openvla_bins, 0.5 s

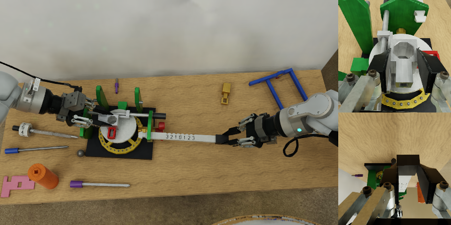R 162 77 945, -70 25 67, -6 91 -40, 26. L -174 20 947, 85 27 45, -6 91 -41, 34. Camera 1214, 0 -41 -91

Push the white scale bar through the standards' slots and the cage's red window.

116 128 128 128 128 128 1 128 128 128 128 128 128 0
